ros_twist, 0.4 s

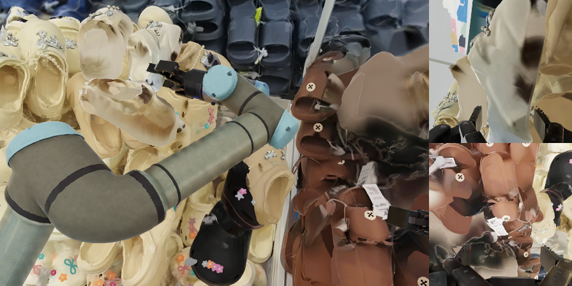R 373 -366 1354, 46 2 -89, 2 100 3, 88. L 752 223 1160, 27 93 -25, 16 -30 -94, 68. Camera 94 -72 1952, 51 10 -85, 20 -98 0

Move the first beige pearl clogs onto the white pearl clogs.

right_twist: {linear: {x: 0.000, y: 0.000, z: 0.000}, angular: {x: 0.00, y: 0.00, z: 0.00}}
right_gripper: {position: 0.088}
left_twist: {linear: {x: -0.016, y: -0.049, z: 0.009}, angular: {x: 0.00, y: 0.01, z: 0.00}}
left_gripper: {position: 0.087}
